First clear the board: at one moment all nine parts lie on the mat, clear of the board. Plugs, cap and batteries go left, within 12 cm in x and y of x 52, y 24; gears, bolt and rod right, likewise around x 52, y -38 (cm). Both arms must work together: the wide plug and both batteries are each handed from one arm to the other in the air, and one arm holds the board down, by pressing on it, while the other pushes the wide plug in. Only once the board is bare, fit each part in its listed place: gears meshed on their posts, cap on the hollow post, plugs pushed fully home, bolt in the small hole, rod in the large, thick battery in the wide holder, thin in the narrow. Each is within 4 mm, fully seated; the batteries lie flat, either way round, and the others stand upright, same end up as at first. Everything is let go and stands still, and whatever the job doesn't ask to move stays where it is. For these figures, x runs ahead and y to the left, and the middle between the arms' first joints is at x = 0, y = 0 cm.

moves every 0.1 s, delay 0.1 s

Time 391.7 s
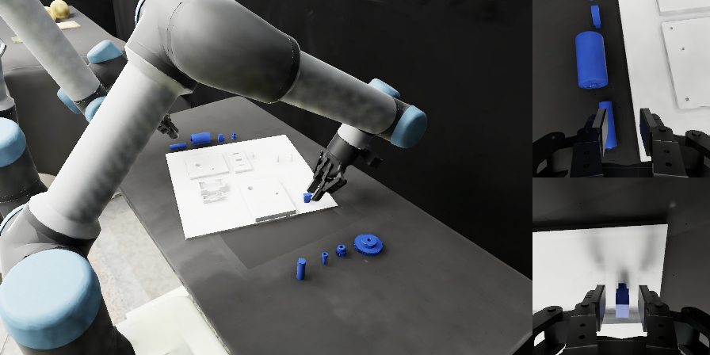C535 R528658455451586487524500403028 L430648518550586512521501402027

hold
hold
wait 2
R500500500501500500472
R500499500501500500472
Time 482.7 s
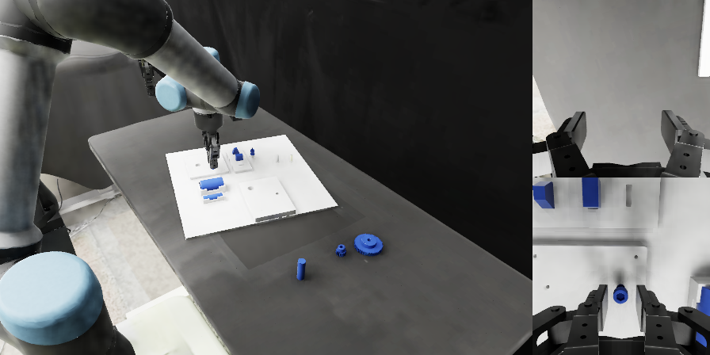C535 R461653488500600499532499405024 L411624540501600500531500405060

R511467484501500500508
R510474486501500500507
R504487494
R500497501
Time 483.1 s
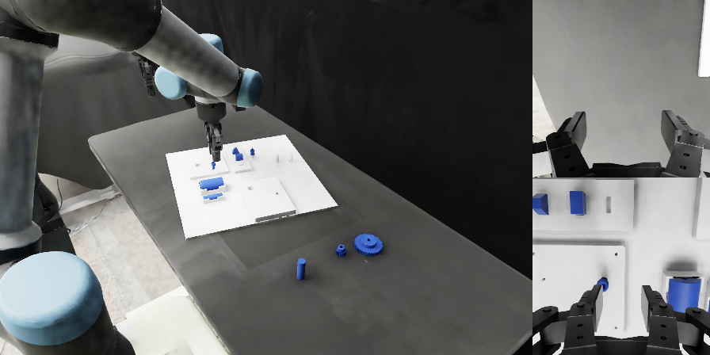C535 R464646484500600500532500405032 L411624540501600500531500405060

R500497501
R500497501
R500498500
R500498500
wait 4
R508499496
R527499481
R553498459
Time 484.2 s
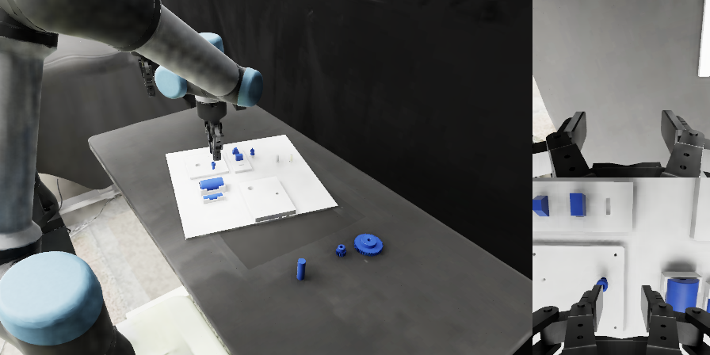C535 R469645480500600500532500405032 L411624540501600500531500405060

R575498435
R586499415
R586500397
R577501385
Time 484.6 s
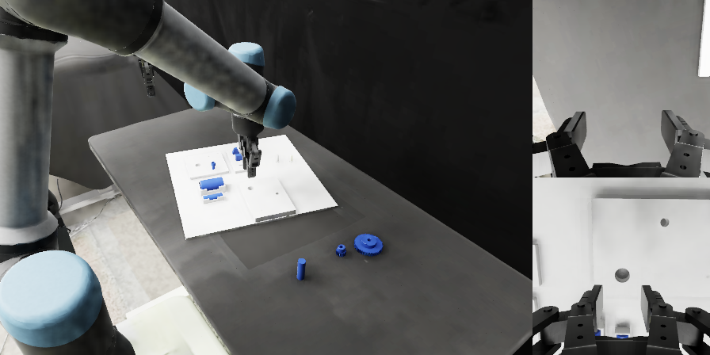C535 R496645454500600500532500405032 L411624540501600500531500405060

R563503379
R547505382
R530506392
R516506409
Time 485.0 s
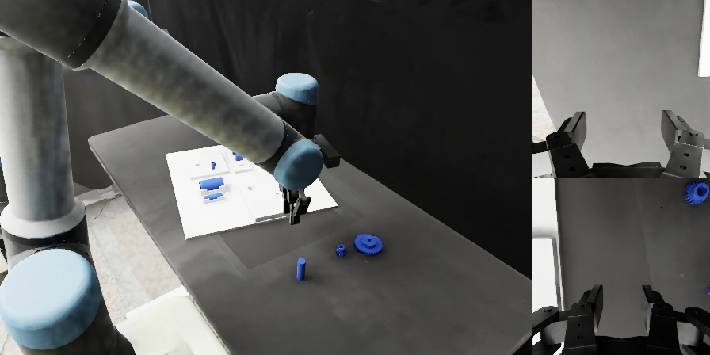C535 R516646407500600500532500405032 L411624540501600500531500405060

R507506431
R502504457
R500502481
R500501495
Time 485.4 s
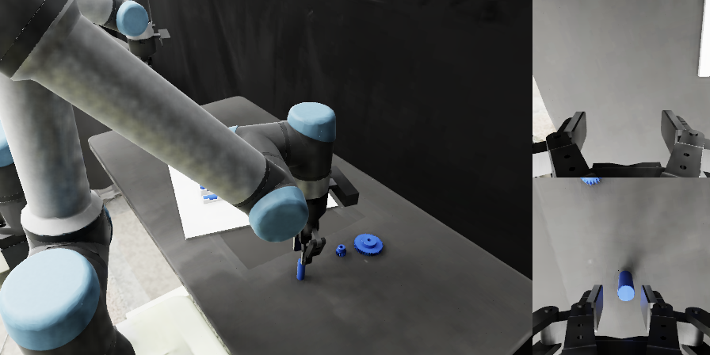C535 R517647393500600500532500405032 L411624540501600500531500405060

hold
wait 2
R500508500
R499521500
R499526500
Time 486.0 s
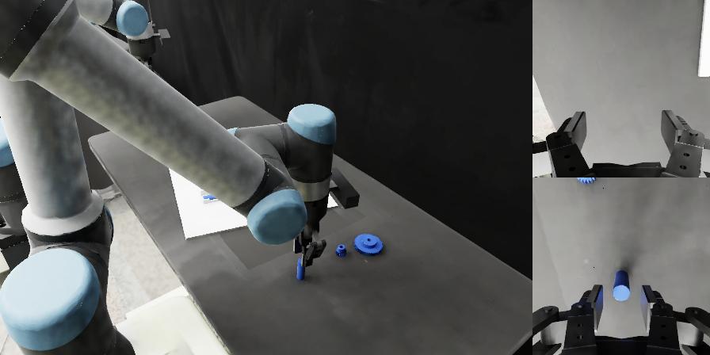C535 R517651393500600500532500405032 L411624540501600500531500405060

R498518500
R499506500
R499502500
hold
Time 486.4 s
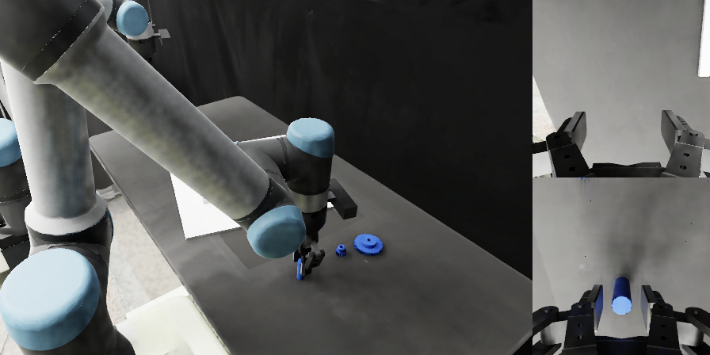C535 R517654393500600500532500405032 L411624540501600500531500405060

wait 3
R499501500500500500468
R499500500500500500468
R499500500500500500469
R500500500500500500484
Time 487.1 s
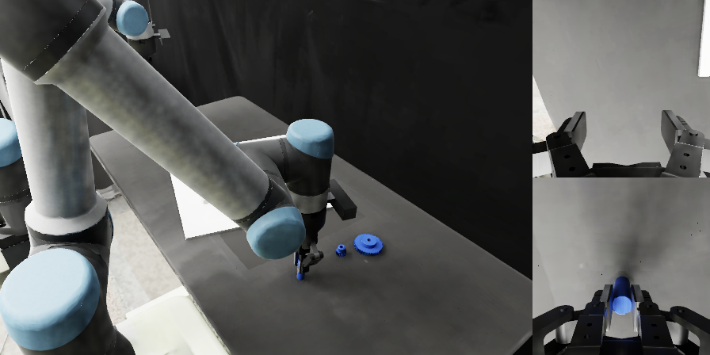C535 R517654393500600500532500405015 L411624540501600500531500405060

R500500500500500500486
R500500500500500500486
R500500500500500500486
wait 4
R500497500
R500495500
R500491500
R501488500
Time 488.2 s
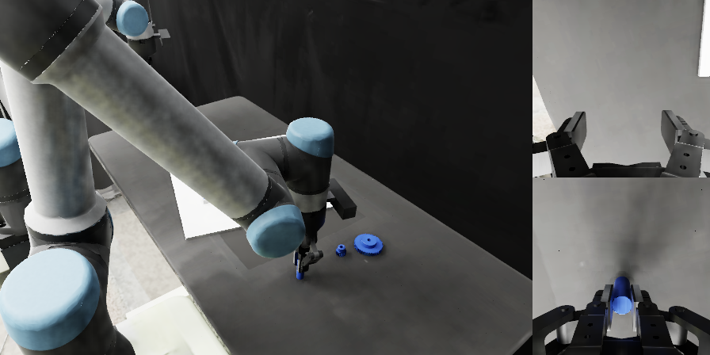C535 R516653393499600500532500405015 L411624540501600500531500405060

R496477509
R491469517
R492476515
R498489506
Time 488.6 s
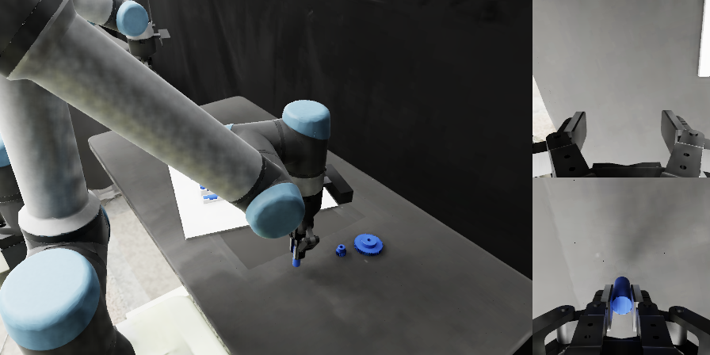C535 R513645397499600500532500405015 L411624540501600500531500405060

R502498501
R501498500
R501499500
hold
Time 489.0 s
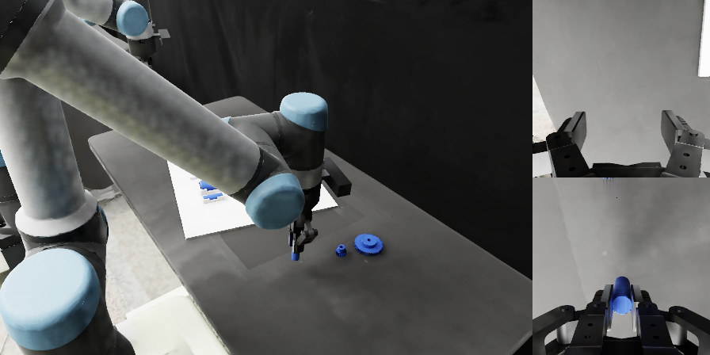C535 R514645397500600500532500405015 L411624540501600500531500405060

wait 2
R500499505
R499498519
R497497540
R493496562
R485496581
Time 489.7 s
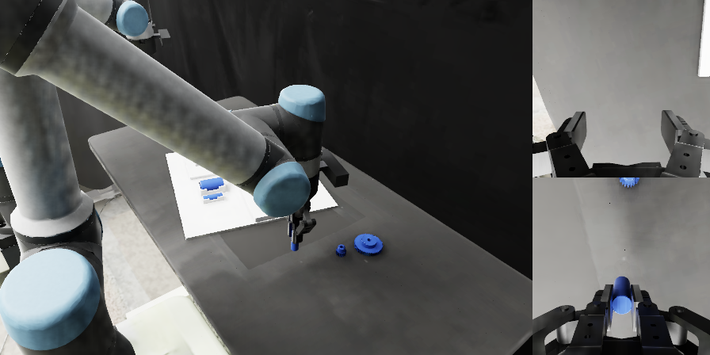C535 R512643413500600500532500405015 L411624540501600500531500405060

R473496596
R458498606
R443499611
R429501610
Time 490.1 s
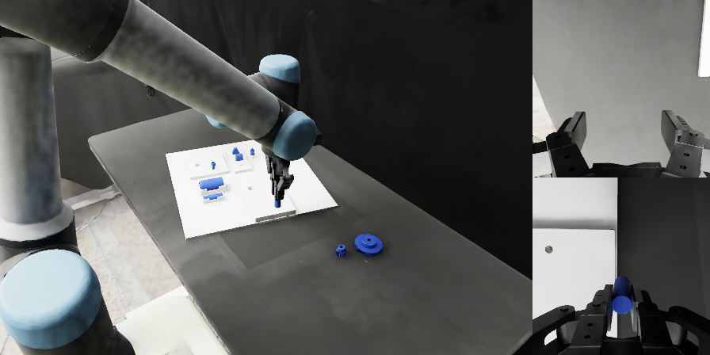C535 R497642451500600500532500405015 L411624540501600500531500405060

R417503605
R409505593
R408506579
R416506561
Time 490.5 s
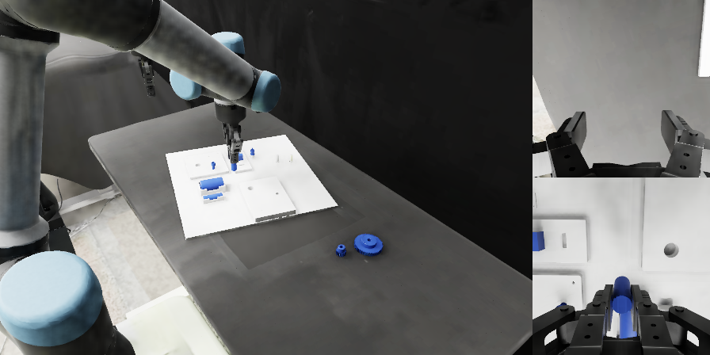C535 R465643484500600500532500405015 L411624540501600500531500405060

R432506544
R455504525
R480503510
R494502502
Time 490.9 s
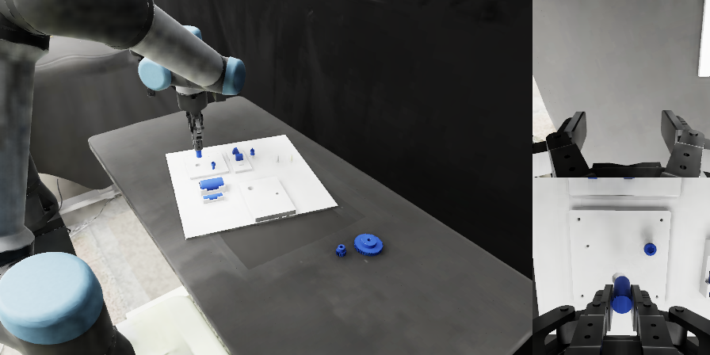C535 R450644493500600500532500405015 L411624540501600500531500405060

R499502500
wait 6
R500505500
R500515500
R499519500
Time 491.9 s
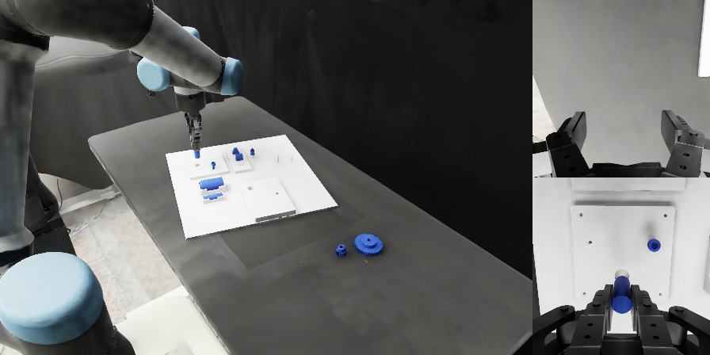C535 R450647493500600500532500405015 L411624540501600500531500405060

R499513500
R499504499
R500501499
hold
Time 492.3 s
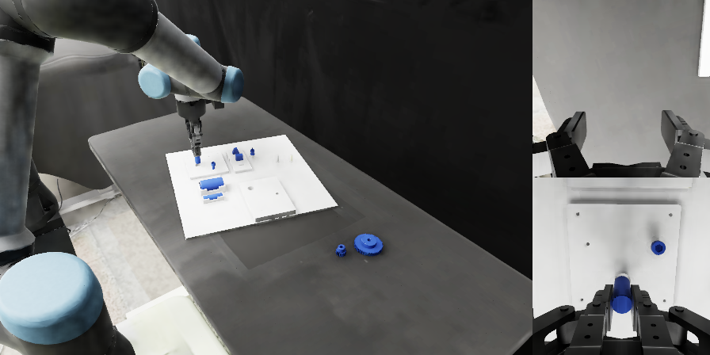C535 R449649493500600500532500405015 L411624540501600500531500405060

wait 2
R500501500
R500502500
R500503499
R500502499
R500502499
R500502500
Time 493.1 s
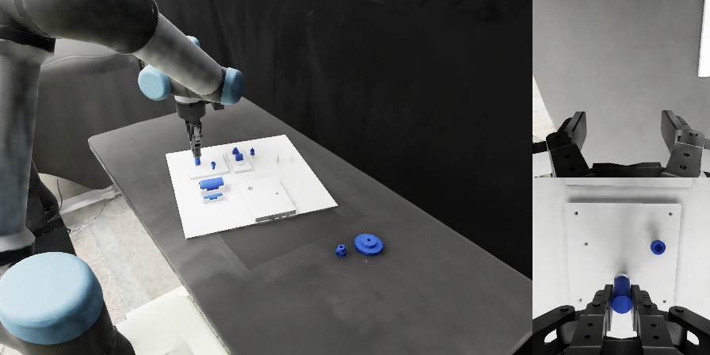C535 R449650493500600500532500405015 L411624540501600500531500405060

R500503500
R500503500
R500503500
R500502500
R500502499
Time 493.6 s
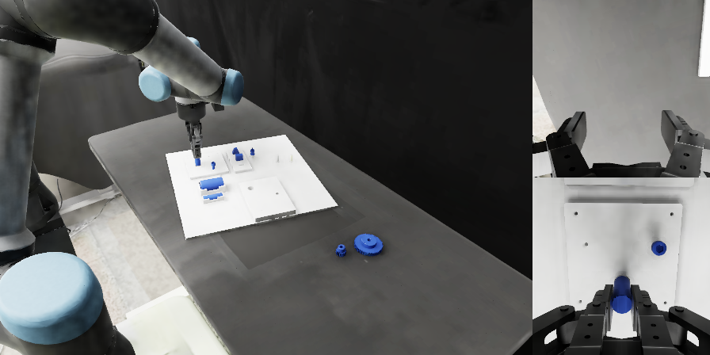C535 R449651493500600500532500405015 L411624540501600500531500405060

R500502499
R500502499
R500502500
R500502500
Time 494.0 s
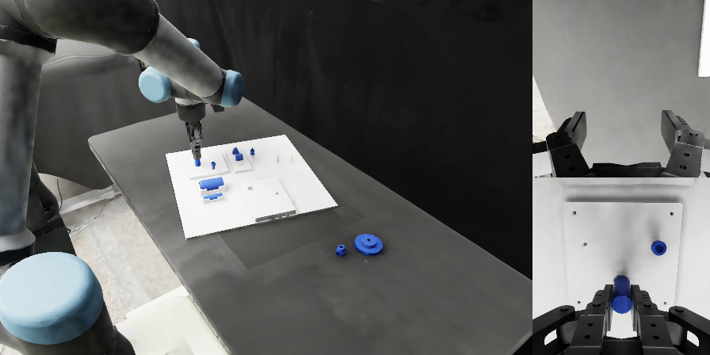C535 R449651493500600500532500405015 L411624540501600500531500405060

R500503500
R500503500
R500503500
R500503500
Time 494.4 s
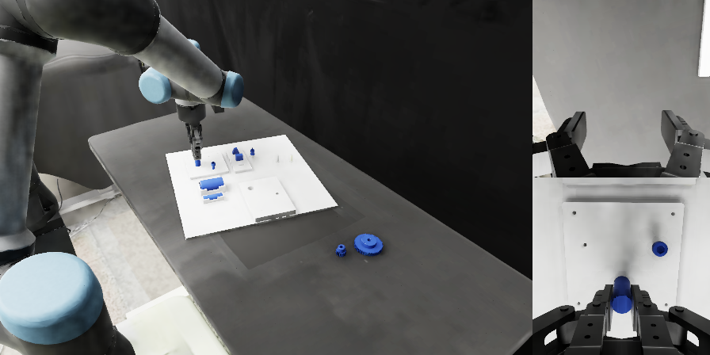C535 R449652493500600500532500405015 L411624540501600500531500405060

R500503500
R500502499
R500502499
hold
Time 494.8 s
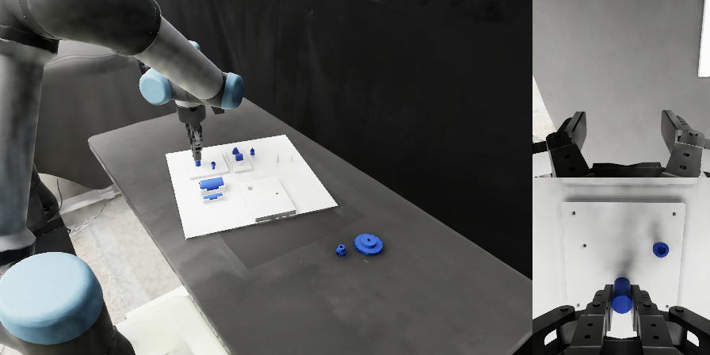C535 R449653493500600500532500405015 L411624540501600500531500405060

R500501500
R500501500
R500502500
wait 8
R500502499500500499514
R500501499500500499514
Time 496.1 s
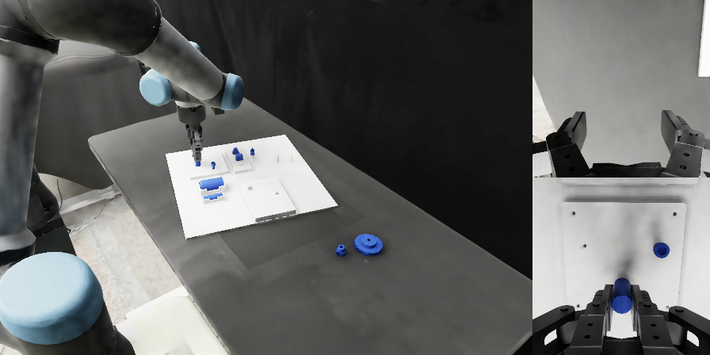C535 R449653493500600500532500405018 L411624540501600500531500405060

R500501499500500500513
R500501499500500500507
R500496500
R500491500
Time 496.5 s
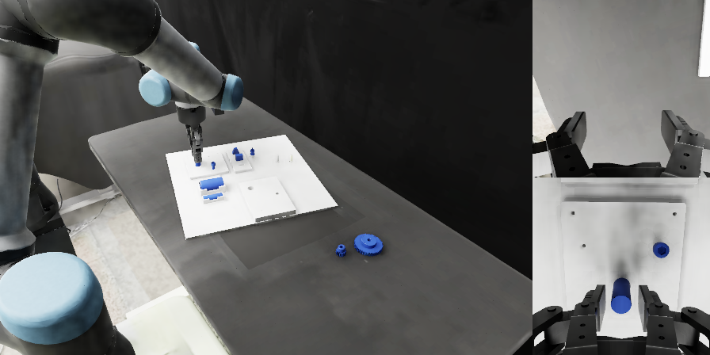C535 R449653493501600500532500405028 L411624540501600500531500405060

R500481501
R500474501
R508467496501500500522
R516464490501500500522
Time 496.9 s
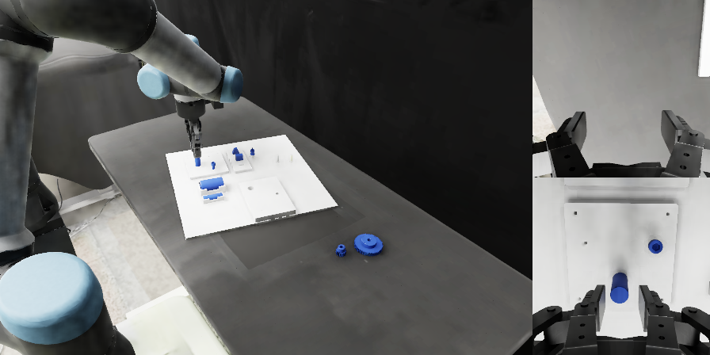C535 R450646492500600500532500405029 L411624540501600500531500405060

R515474492501500500521
R507486497500500500509
R501496501
R500497501
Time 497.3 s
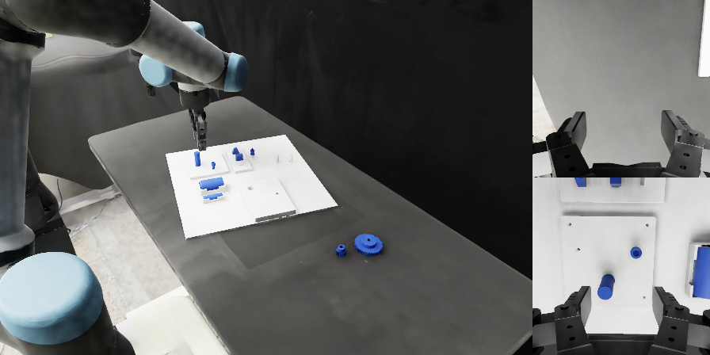C535 R453641490500600500532499405050 L411624540501600500531500405060

R500497501
R500497501
R500498501
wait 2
R509500499
R533503493
R568507482
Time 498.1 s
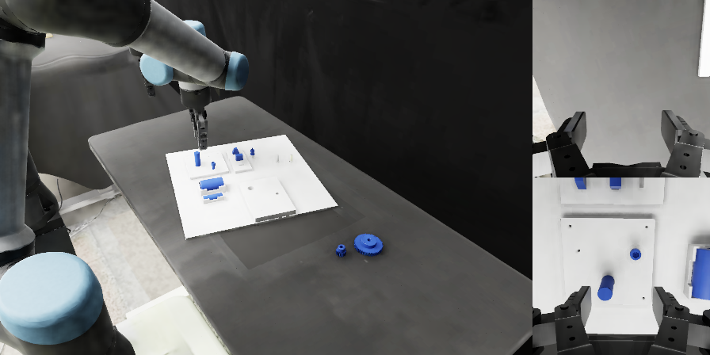C535 R457640490500600500532500405050 L411624540501600500531500405060

R600513467
R622518450
R634521432
R587515451
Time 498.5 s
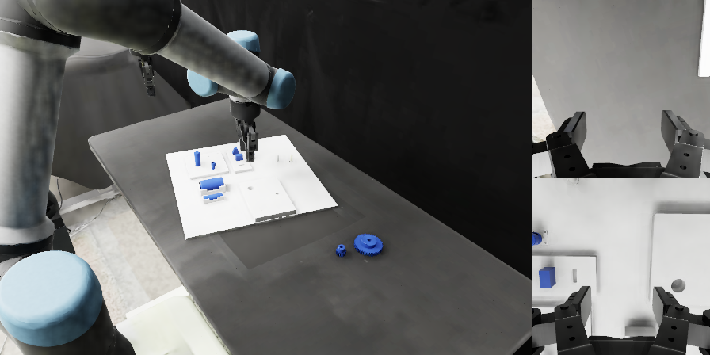C535 R498645474501600500532500405050 L411624540501600500531500405060

R584515440
R590517424
R579515432
R567515430
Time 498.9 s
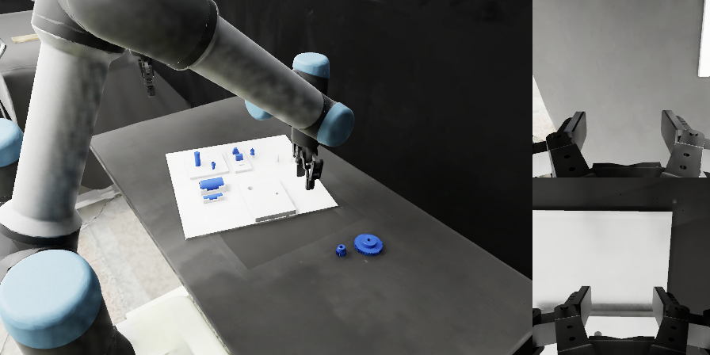C535 R531649449501600500532500405050 L411624540501600500531500405060

R563515422
R575518400
R552515420
R530511448
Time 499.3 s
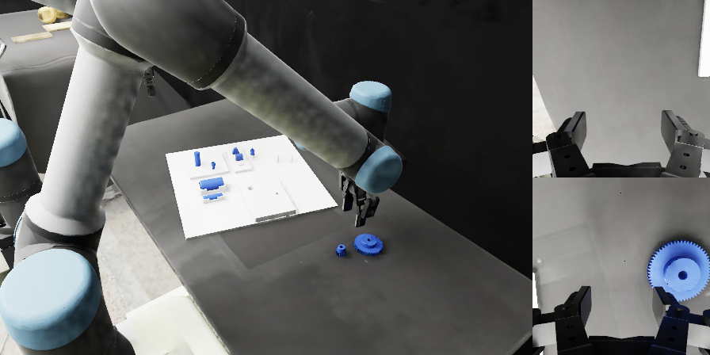C535 R553653421501600500532500405050 L411624540501600500531500405060

R512507476
R502504493
R498504499
R498504499
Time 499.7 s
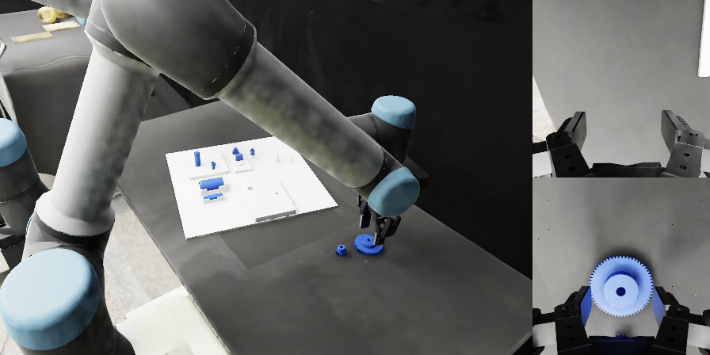C535 R556654415501600500532500405050 L411624540501600500531500405060

R499503500
R499501500
hold
hold
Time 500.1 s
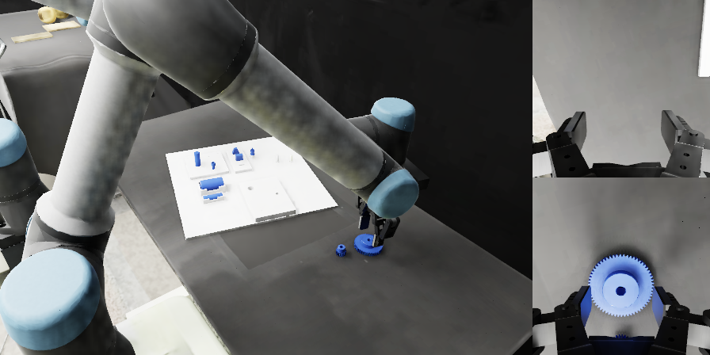C535 R556655415500600500532500405050 L411624540501600500531500405060

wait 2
R501504500
R501511501
R501515502
R500510501
R499504500
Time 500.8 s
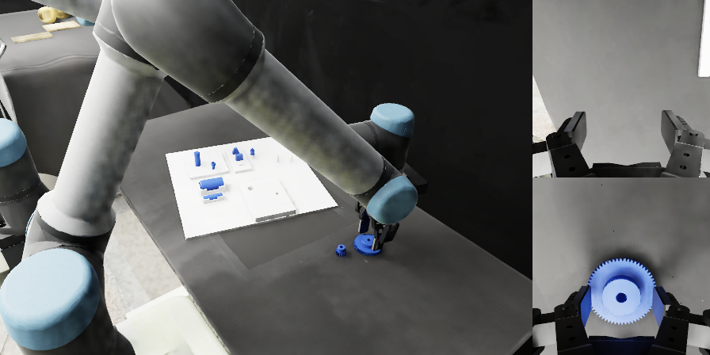C535 R556659416500600500532500405050 L411624540501600500531500405060

hold
hold
hold
hold
R500500500500500500460
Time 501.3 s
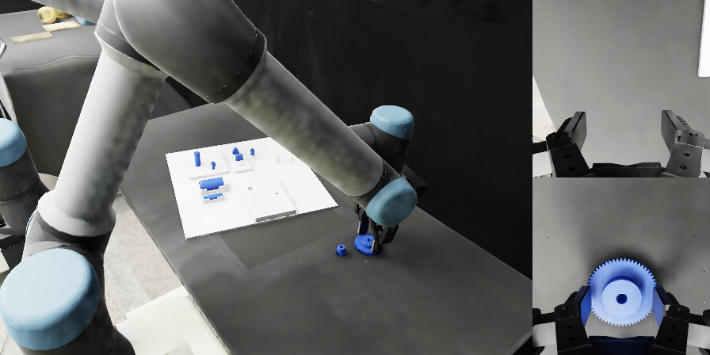C535 R556659415500600500532500405050 L411624540501600500531500405060

R500500500500500500460
R500500500500500500460
R500500500500500500466
R500499500500500500469
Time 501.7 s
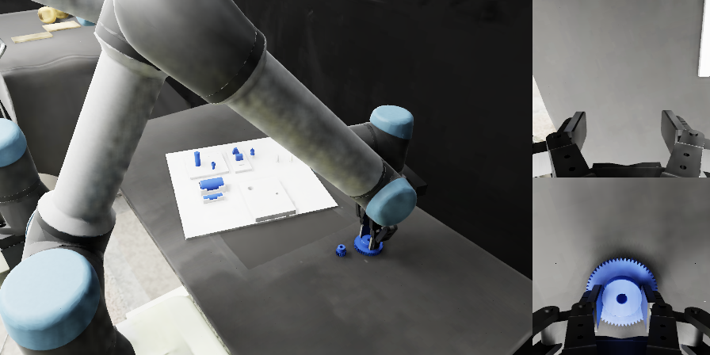C535 R556659415500600500532500405031 L411624540501600500531500405060

R500499500500500500469
R500499500500501500469
hold
hold
hold
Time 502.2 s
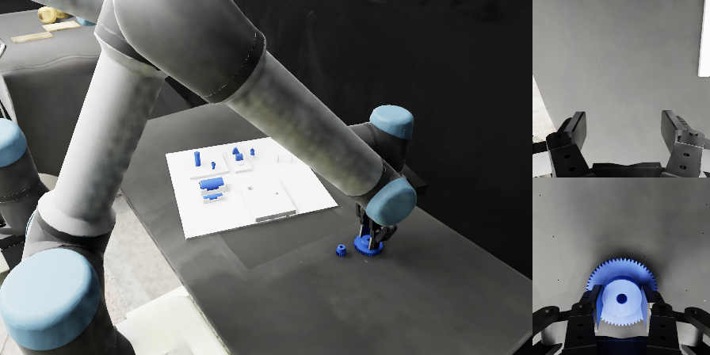C535 R556659415500600500531500405031 L411624540501600500531500405060

hold
R500497500
R500495500
R500491500
R501488501
R496478509
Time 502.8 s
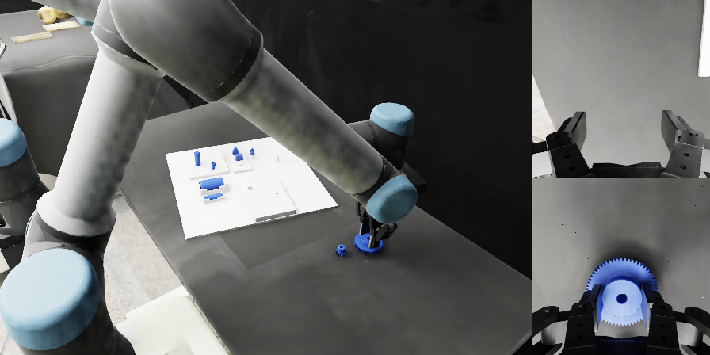C535 R556656416500600500531500405031 L411624540501600500531500405060

R491470518
R492476516
R497489507
hold
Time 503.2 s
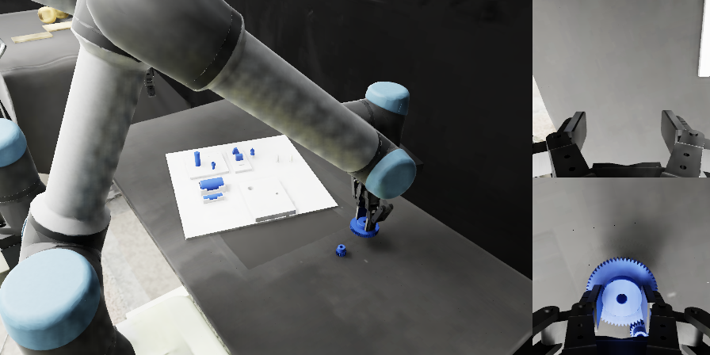C535 R553649420500600500531500405031 L411624540501600500531500405060

hold
R499499512
R491499544
R477500587
R456502624
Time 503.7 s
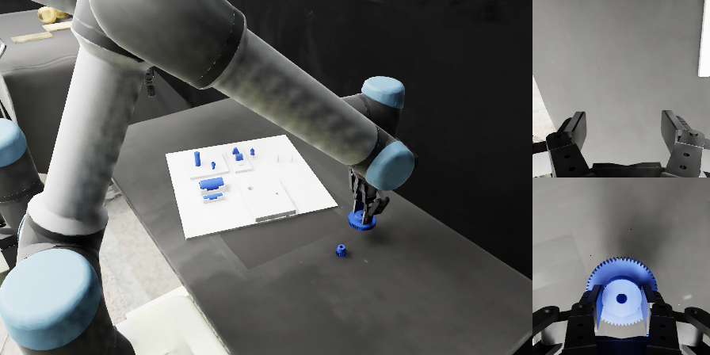C535 R550648434501600500531500405031 L411624540501600500531500405060

R434504644
R450504595
R440506591
R428506590500499501490
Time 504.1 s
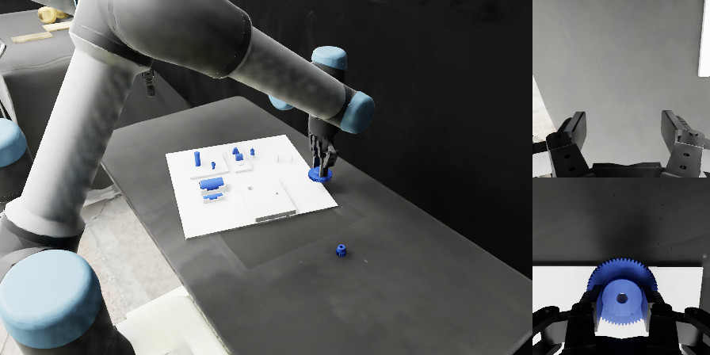C535 R532649473501600500531500405031 L411624540501600500531500405060

R436506578
R445505556
R462505536
R468504530
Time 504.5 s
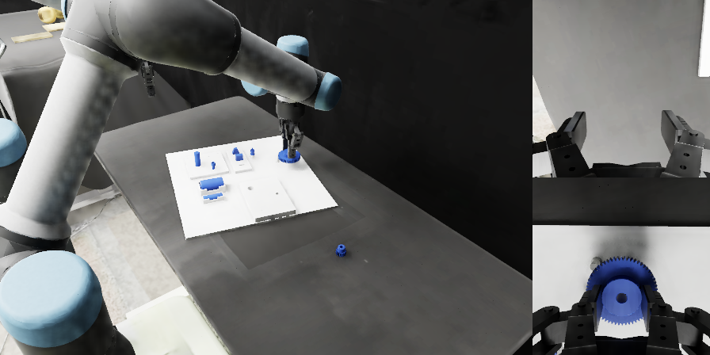C535 R507650501500600501532501405031 L411624540501600500531500405060

R492504506
R499503500
R499503500
R500503499
R500502499
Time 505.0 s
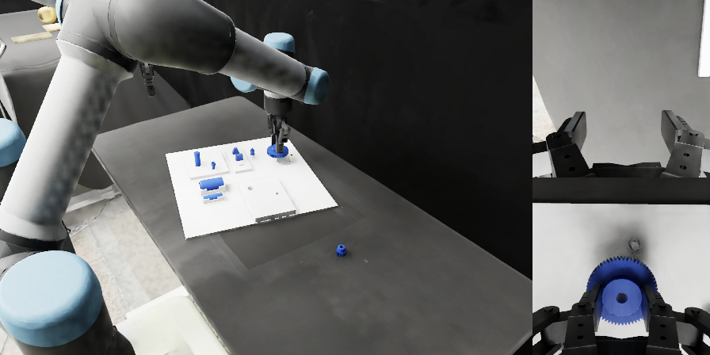C535 R506650502500600500532500405031 L411624540501600500531500405060

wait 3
R500502500
R500503500
R499503499
R499502499
R500502500
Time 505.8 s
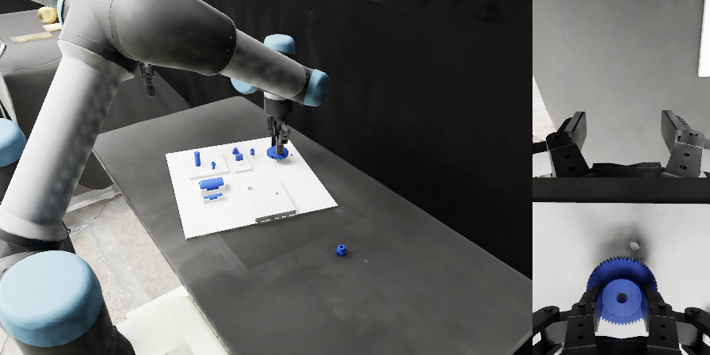C535 R506652501500600500532500405031 L411624540501600500531500405060

R500501501
R500501500
R500501500
hold
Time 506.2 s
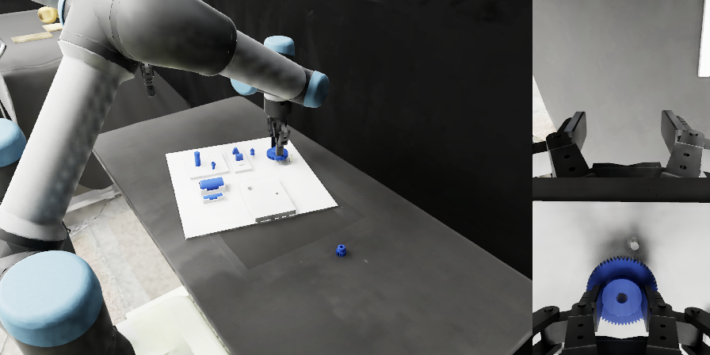C535 R506652501500600500532500405031 L411624540501600500531500405060

R500501500
hold
R500501500
R500501500
R500502500
R500502500
R500503500
R500503500
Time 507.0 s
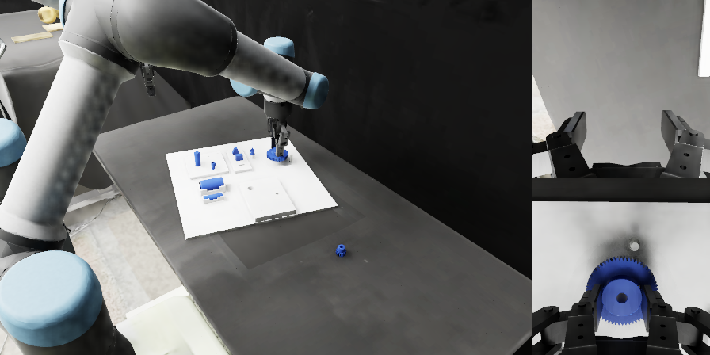C535 R506653501500600500532500405031 L411624540501600500531500405060

R500504500
R500504500
R500503500
R499503500
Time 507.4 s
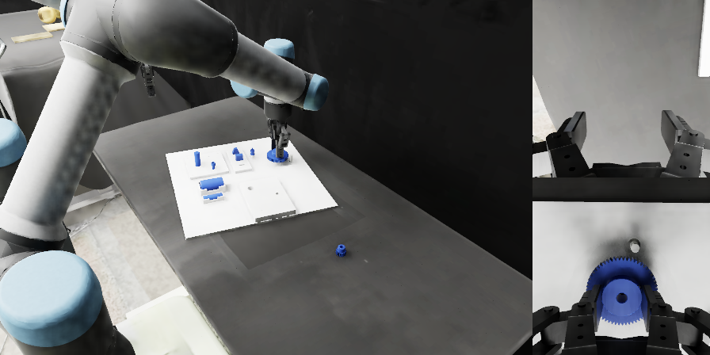C535 R506654501500600500532500405031 L411624540501600500531500405060

R499503500
R500503500
R500503500
R499504500
